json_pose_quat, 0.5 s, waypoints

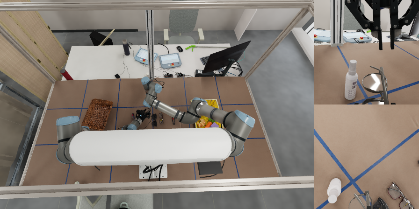R 587 -19 175, -15 -20 -97, -57 -78 25, 19. L 506 43 107, 77 -47 -43, -46 -88 13, 49. Camera -163 -16 1585, 45 -3 -89, -4 -100 1
{"right": {"position": [0.587, -0.019, 0.175], "rotation": [0.121, 0.943, -0.306, -0.042], "gripper": 0.019}, "left": {"position": [0.506, 0.043, 0.107], "rotation": [0.181, 0.829, -0.169, 0.501], "gripper": 0.049}}

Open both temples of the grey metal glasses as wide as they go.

{"right": {"position": [0.587, -0.020, 0.174], "rotation": [0.119, 0.944, -0.304, -0.048], "gripper": 0.018}, "left": {"position": [0.556, 0.005, 0.112], "rotation": [0.225, 0.811, -0.223, 0.492], "gripper": 0.009}}
